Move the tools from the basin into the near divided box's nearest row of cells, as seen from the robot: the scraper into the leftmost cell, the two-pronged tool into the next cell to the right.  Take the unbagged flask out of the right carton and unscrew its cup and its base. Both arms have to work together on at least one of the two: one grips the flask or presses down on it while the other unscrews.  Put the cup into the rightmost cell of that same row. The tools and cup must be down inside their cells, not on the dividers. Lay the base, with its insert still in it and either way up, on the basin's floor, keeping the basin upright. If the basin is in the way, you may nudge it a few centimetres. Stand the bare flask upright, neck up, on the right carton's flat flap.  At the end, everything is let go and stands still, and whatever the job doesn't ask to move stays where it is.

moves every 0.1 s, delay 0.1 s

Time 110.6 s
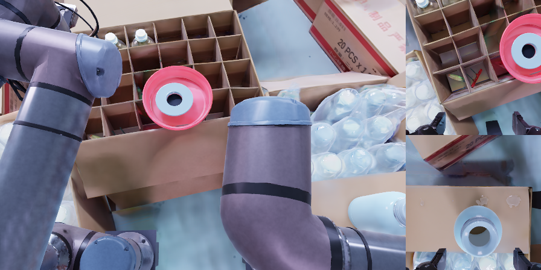C568 R645673270499600507401500488087 L430645338496600500599504487088

hold
hold
hold
hold
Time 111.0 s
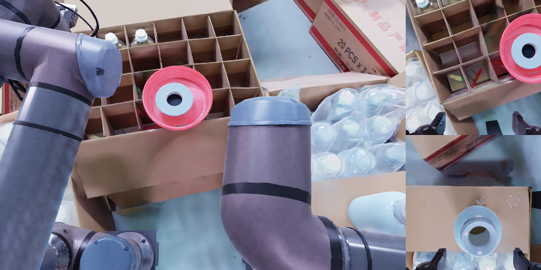C568 R645673270499600507401500488087 L430645338496600500599504487088

done
